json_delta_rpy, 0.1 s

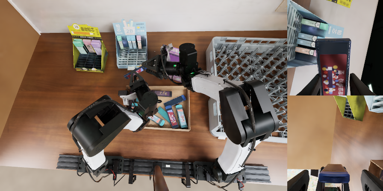R 407 57 164, 17 96 -21, 11 -23 -97, 61. L 375 112 150, 90 43 -2, -9 23 97, 30. Camera 40 10 750, 37 9 -93, 5 -100 -7

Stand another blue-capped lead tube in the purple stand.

{"right": {"grip": 0.66}, "left": {"grip": 0.20}}
